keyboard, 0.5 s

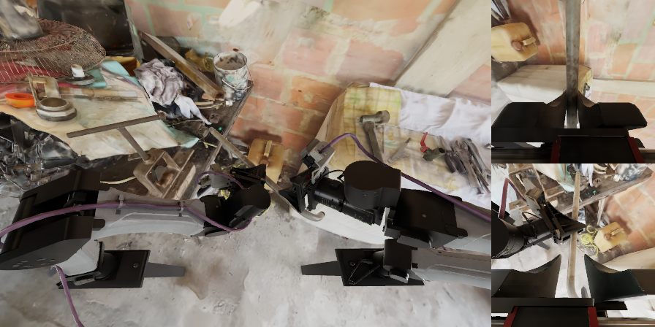R 113 434 199, -69 42 59, 68 7 73, 49. L 48 490 281, 17 24 96, 21 -96 20, 19. Camera 567, 0 85 52, 100 0 0

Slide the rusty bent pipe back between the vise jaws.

R> a3 f19 e1 L> x19
